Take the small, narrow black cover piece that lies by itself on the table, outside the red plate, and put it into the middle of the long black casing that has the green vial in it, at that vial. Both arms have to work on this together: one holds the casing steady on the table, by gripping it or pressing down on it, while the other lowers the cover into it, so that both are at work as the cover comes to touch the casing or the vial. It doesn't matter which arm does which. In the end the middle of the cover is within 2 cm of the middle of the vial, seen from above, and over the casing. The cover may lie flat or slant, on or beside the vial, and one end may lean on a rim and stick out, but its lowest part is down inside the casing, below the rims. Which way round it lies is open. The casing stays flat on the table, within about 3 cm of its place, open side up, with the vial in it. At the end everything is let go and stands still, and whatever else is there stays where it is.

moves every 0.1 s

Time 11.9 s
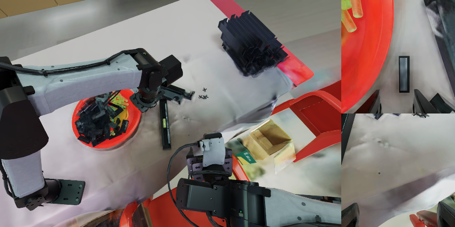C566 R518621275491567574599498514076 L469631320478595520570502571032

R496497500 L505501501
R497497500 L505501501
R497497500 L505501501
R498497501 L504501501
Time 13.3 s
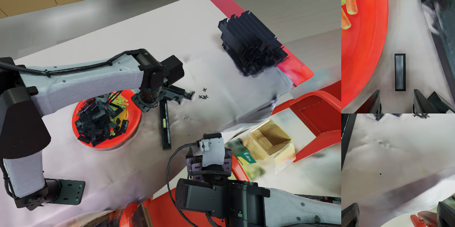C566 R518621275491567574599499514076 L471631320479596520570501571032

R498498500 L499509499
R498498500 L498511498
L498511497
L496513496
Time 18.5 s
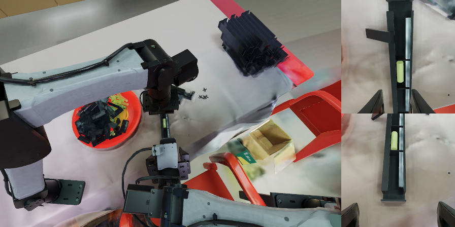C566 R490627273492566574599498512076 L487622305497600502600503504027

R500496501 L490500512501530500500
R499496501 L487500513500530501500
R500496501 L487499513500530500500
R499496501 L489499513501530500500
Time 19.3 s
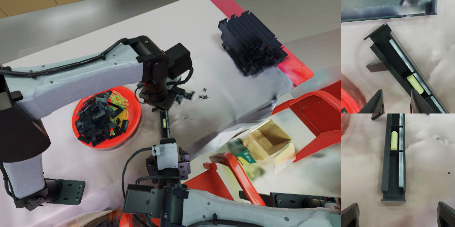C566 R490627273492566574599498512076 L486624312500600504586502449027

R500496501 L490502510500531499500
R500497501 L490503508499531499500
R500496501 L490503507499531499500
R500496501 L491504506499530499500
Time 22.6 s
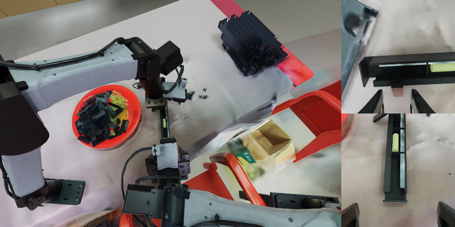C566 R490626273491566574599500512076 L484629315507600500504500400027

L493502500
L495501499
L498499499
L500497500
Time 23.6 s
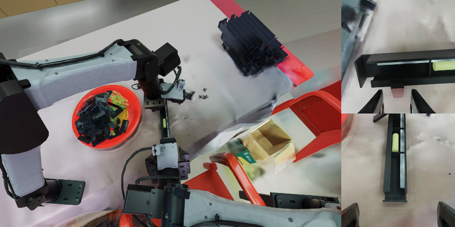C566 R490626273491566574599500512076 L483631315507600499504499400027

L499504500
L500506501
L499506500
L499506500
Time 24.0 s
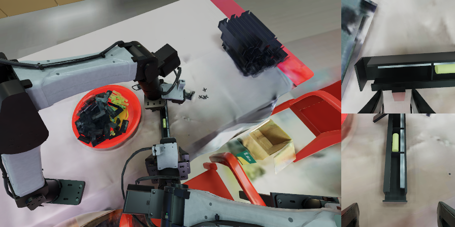C566 R490626273491566574599500512076 L483632315508600500504499400027

L498507500
L498506500
L498505499
L498504499
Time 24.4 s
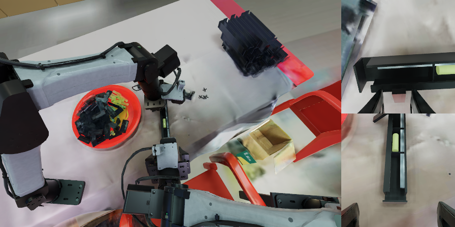C566 R490626273491566574599500512076 L483633315508600500504499400027

L498504499
L499504500
L499503500
L499503500
L499503500
L499503500
L499503500
L499503500
L499503500
L499503500
L500503500
L500503499
L500503499
L499503499
L499503499
L499503499
L500502500
L500502500
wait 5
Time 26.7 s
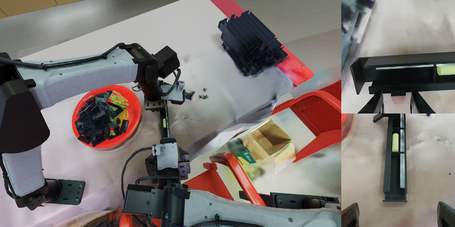C566 R490626273491566574599500512076 L483633315507600499504499400027

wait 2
L501501500
L501503499
L501503499
L501503499
L500503498
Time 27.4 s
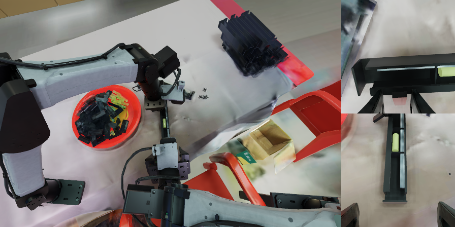C566 R490626273491566574599500512076 L483634315508600499504499400027

L500503498
L500502498
L500502498
L500502498
L500502498
L500502498
L500502498
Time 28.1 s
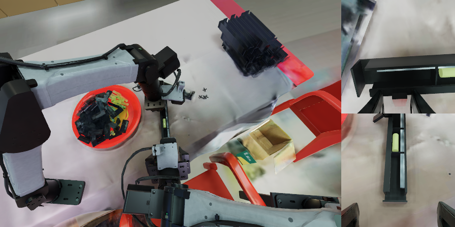C566 R490626273491566574599500512076 L483634315508600499504499400027

L500501498
L500501498
L500501498
L500501498
L500501498
L500501498
L500501498
L500501498
L499501498
L499501499
L499500499
L499498499
L499498499499500501479
L499498499499500500479
L501498499499500500491
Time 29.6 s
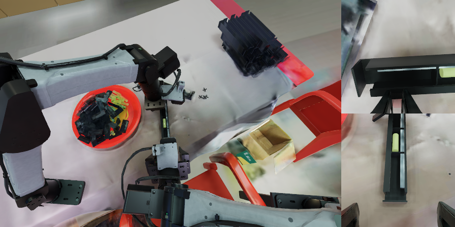C566 R490626273491566574599500512076 L483634315508600500504499400012

L501498499499500500495
L501498499499500500495
L501498499500500500495
L501498499
L501498499
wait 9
L501498501
L501498501
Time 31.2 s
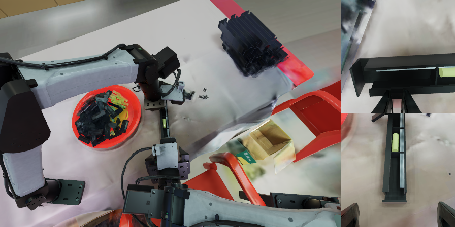C566 R490626273491566574599500512076 L483634315507600499505499400012

L501498501
L501498502
L501498502
L502498502
L502498501
L502498501
L502498502
L502498502
L502498502
L502498502
L502498502
L502498501
L502497502
L502495502
L502493502
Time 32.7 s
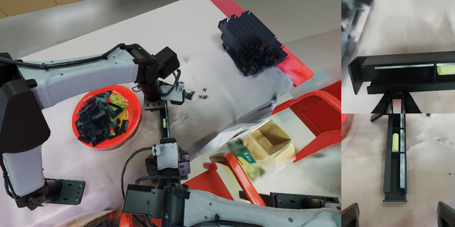C566 R490626273491566574599500512076 L482634315506600499505498400012

L503491502
L503489502501496499490
L504488502500491499490
L504486503500484499490
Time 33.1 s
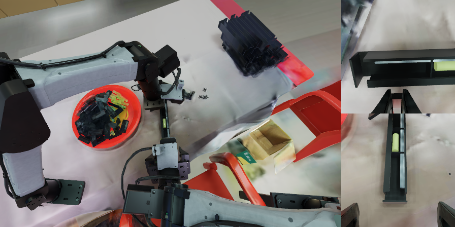C566 R490626273491566574599500512076 L482632314505600498508497400011

L505485503500479499490
L504484501500475500490
L505484500500474500490
L506483498501473500490
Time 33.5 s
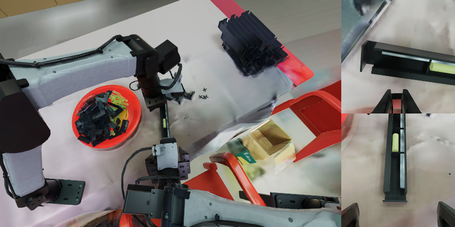C566 R490626273491566574599500512076 L482628314505600497533495406011

L507483497501473501490
L507482494501473501490
L508482495502472501490
R499501503 L507485494502472501490
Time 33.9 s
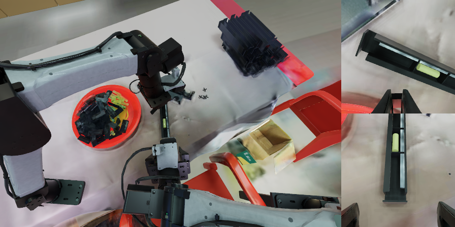C566 R490626273491566574599500512076 L483624311503600495556494418011

R498502506 L507486494502472501490
R497505509 L507489493502472501490
R498508513500501499500 L507490492502472501490
R499512518 L507492492502472502490
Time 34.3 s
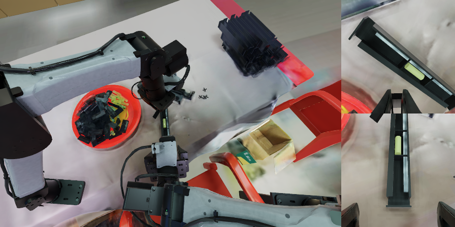C566 R488627275490566575599501512076 L485623308502600494577495436011

R498514519 L506493493502473502490
R497510514 L506494498503480500490
R498509512 L504497498502480501490
R497509510499500499500 L503499498502480501490
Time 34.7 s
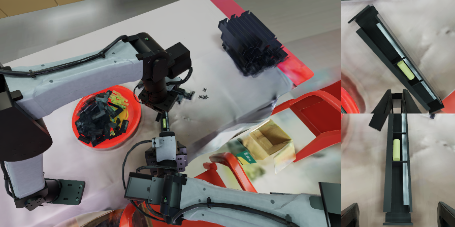C566 R488629279491565575599501511076 L486622306501600494589496455011

R497509509 L503499498502483501490
R498509509 L503501498502483501490
R496508508 L503502498501481502490
R496506507 L501503498501483502490
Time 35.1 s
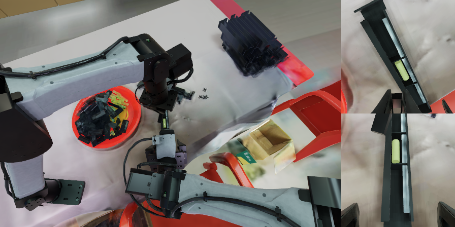C566 R488632281492565575599501510076 L487622306502600494595497469011

R497506507 L502505499501481502490
R497506506 L502506498500479503490
R497505505 L501508498500477503490
R498504504 L502508499500477503490
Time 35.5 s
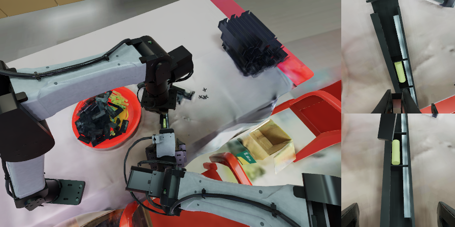C566 R488633282492565576599500510076 L487623305501600493599499489011

R498503503 L501505500500481502490
R498503503 L501505500500484502490
R498503503 L502504500501490501490
R498503503 L502503500501494501490
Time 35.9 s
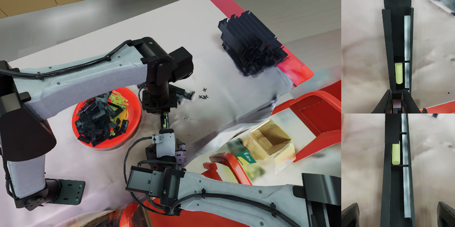C566 R488633282492565576599500510076 L486624305500600493600500507011

R498503503 L501502500501497501490
R498503503 L501502501
R498502503 L501502501
R497500501 L502502501
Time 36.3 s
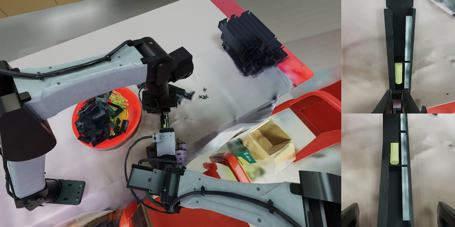C566 R488634283493566575599499510076 L486624305500600493600500509011

R497499501 L501502501
R497498500 L502502501
R497498500 L502502501
R497498500 L502501501
R497497500 L502501501
R497497500 L502501501
R497497501 L502501501
R497497501 L502501501
R497497500 L502501501
R497497500 L502501501
R497497501
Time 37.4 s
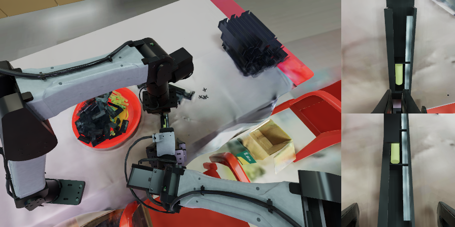C566 R488634283492566574599499511076 L486625305500600492600501509011

R497497501
R497497501
R497497501
R497497500
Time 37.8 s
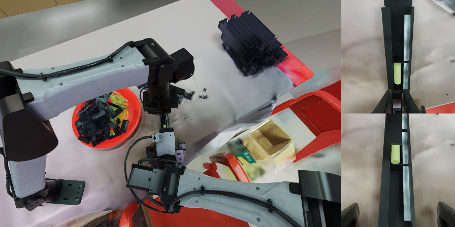C566 R488634283492566574599500511076 L487625305500600492600501509011

R498497500
R499498500
hold
hold
R499498500501501500460
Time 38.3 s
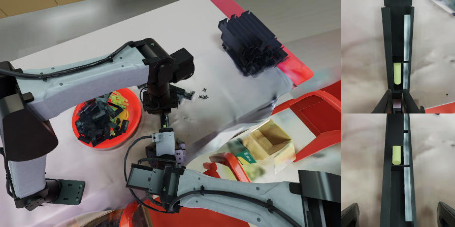C566 R488634283492566574599500511076 L487625305500600492600501509011

R499498500501501500460
R500499500501501500471
R502500500500501500489
R502500500500501500495
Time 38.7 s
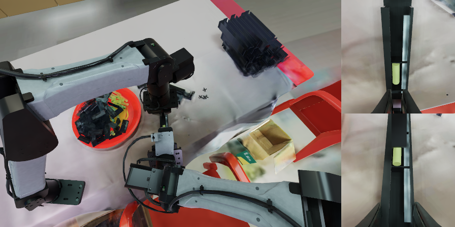C566 R487634283492566574599500511031 L487625305500600492600501509011

R502500500
hold
R502500500500501500506
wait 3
L500503499
L499506499
L499508498
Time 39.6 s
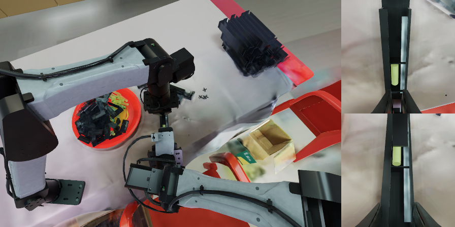C566 R487634283492566574599501510030 L488625306501600493600500509011

L497511497500501501490
L495513496
L493513495499501503490
L494510496
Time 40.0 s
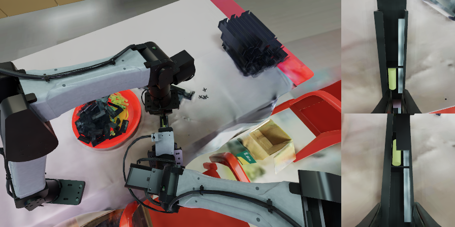C566 R487634283492566574599501510030 L488627306501600494600499508011

L494510496
L494509496
L494509496
L494508496
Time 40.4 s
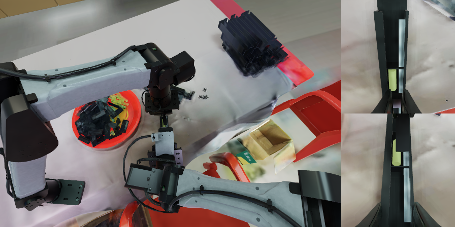C566 R487634283492566574599501510030 L488627306501600495600500508011

L494508496
L494508496
L494508496
L494508496
L494508496
L494507496
L494507496
L495505497
L496505498
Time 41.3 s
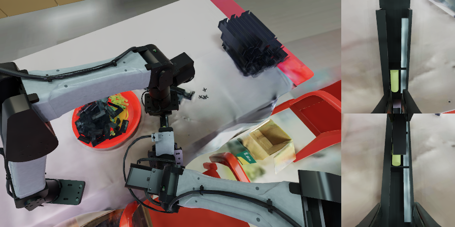C566 R487634283492566575600501510030 L487628305500600494600500508011

L496504498
L496504498
L496504498
L496504498
L496504498
L496504498
L497503498
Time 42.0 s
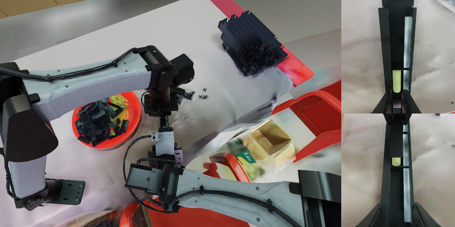C566 R487634283492566575600501510030 L487629305499600494600501508011

L498502499
hold
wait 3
L501499501
L502499502501501498490
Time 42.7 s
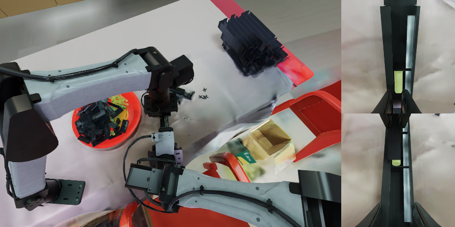C566 R487634283492566575600501510030 L486629305499600493600502508011

L502499502
hold
L500499500
L501499501
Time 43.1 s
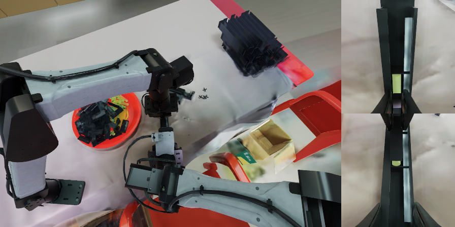C566 R487634283492566575600501510030 L487631305500600494600501508011

L501501501
L501502501
L499504500
L499505499
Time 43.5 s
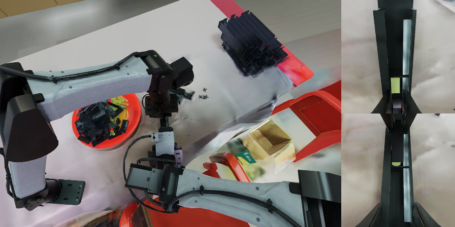C566 R487634283492566575600501510030 L487632305500600494600500508011

L498506499
L498505499
L500500500
L500500500
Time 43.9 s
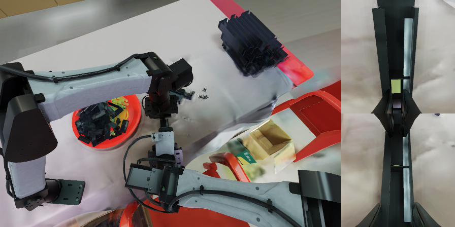C566 R487634283492566575600501510030 L487633305501600494600500508011

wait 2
L500500501500500500515
L500500501500500500515
L500500501500500500512
hold
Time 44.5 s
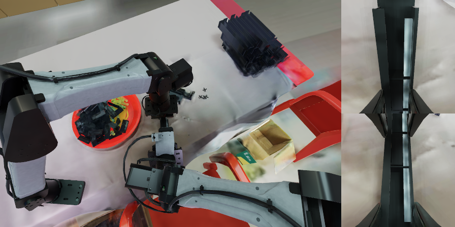C566 R487634283492566575600501510030 L487633305501600494600500508025

hold
hold
R500500500500500500540 L500496500500500500510
R500500500500500500540 L500492500500500500510
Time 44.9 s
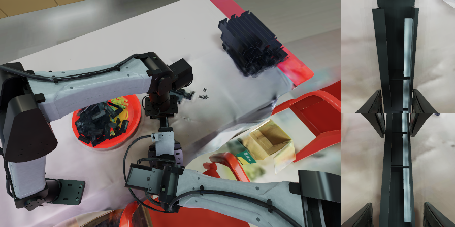C566 R487634283492566575600501510059 L487633305501600494600500508033

R500500500500500500532 L501485501500500499505
R500500500500500500513 L502478502
R499496499500500500506 L505469506
R498492498 L506464510502500497500
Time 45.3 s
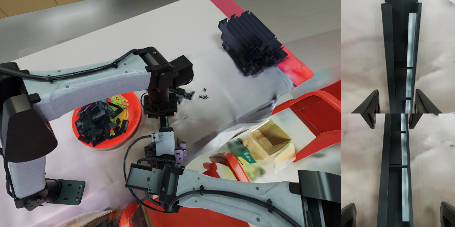C566 R488634283493567574600499510081 L486628304499600493600502508035

R494483496 L506462512502500497500
R489474494 L505463513502500497500
R485461490501500505500 L503468511
R486453487502500507500 L501470509
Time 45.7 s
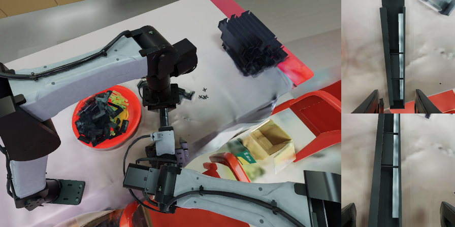C566 R490632283498568573599493509082 L488618305500600493600501506035

R486447488502500509500 L500473508
R484441492503500510500 L500475508
R484444497503500511500 L500480508
R486450498503500510500 L499484508
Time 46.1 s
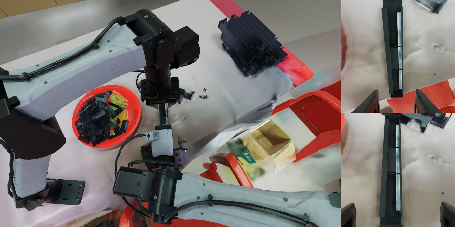C566 R489620281498567574599493509082 L488610306500600494600500506035

R489463497502499508500 L498489507
R490472496502499508500 L498493507
R490477496501499507500 L498495506
R491478496501499507500 L498495506
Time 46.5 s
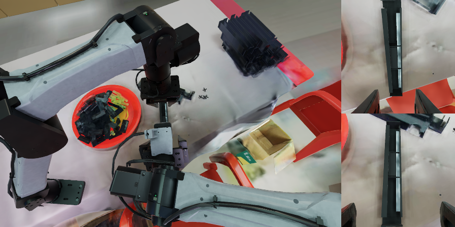C566 R488617281498567574599494509082 L489609306500600494600500506035

R490478496501499507500 L497494506
R490478496501499507500 L497494506
R490478496501499507500 L498494506
R490478496501499507500 L498494506
R490478496501499507500 L498495506
R490478496501499507500 L497495506
R492481496501499507500 L497495506
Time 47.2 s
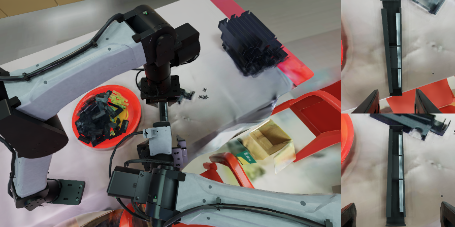C566 R487614280495567574600497509082 L489609306501600494600500506035

R495487497501499504500 L497495506
R497495499 L497495506
R498500500 L497495506
L497495505
